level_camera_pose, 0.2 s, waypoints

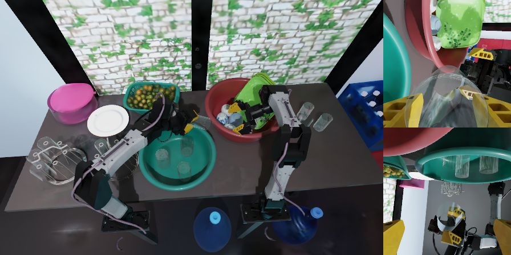R 166 752 556, -86 50 -6, 11 8 -99, 93. L -14 717 529, 76 49 43, 44 -87 22, 51. Camera 995, -2 82 57, 100 3 0
R542688389414550494511508401093 L496679382576549543544413522051

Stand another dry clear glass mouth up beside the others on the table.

R536684390408539493509502400094 L501678384578544545534411529010
